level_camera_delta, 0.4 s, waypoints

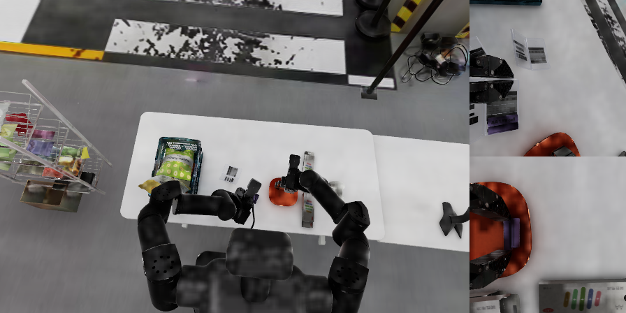R 271 1442 406, 3 99 12, 98 0 -21, 48. L 47 1380 373, 1 82 57, 88 26 -40, 2. Camera 1457, 1 93 37, 100 -1 0

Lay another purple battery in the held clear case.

R487460494496515507495 L500500500500500500498
